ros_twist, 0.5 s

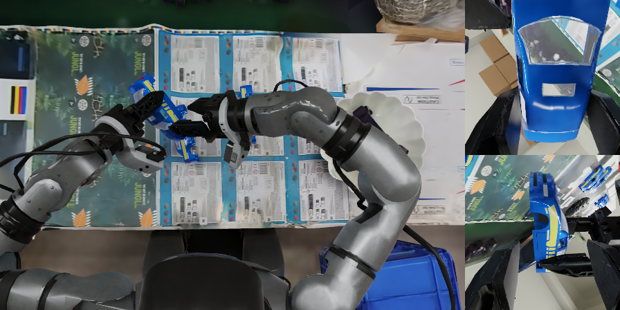R 284 50 220, 10 80 -59, -68 48 55, 54. L 315 108 205, 69 -50 -53, -15 62 -77, 48. Camera 143 3 872, 12 -5 -99, 0 -100 5

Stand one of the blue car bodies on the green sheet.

right_twist: {linear: {x: -0.001, y: -0.011, z: 0.021}, angular: {x: 0.00, y: 0.00, z: 0.00}}
right_gripper: {position: 0.054}
left_twist: {linear: {x: 0.000, y: 0.010, z: 0.022}, angular: {x: 0.00, y: 0.00, z: 0.00}}
left_gripper: {position: 0.004}
